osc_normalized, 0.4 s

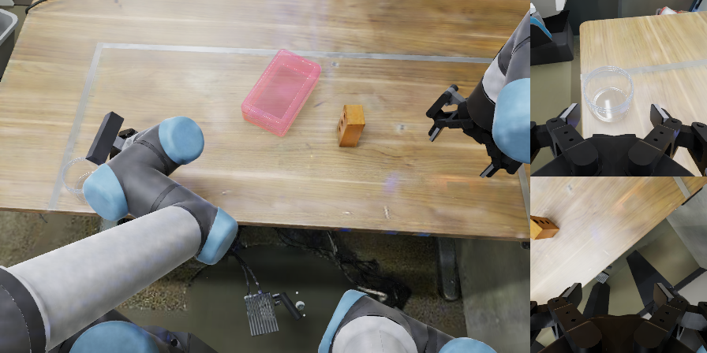R 323 -249 302, -5 1 -100, -66 -75 3, 85. L 365 383 93, 12 70 -71, 98 -18 -1, 85. Camera -11 48 896, 42 0 -91, 4 -100 2

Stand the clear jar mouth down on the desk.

[0.000, 0.000, 0.000, 0.000, 0.000, 0.000, -1.00, -0.016, 0.016, 0.001, -0.001, -0.001, 0.043, -1.00]
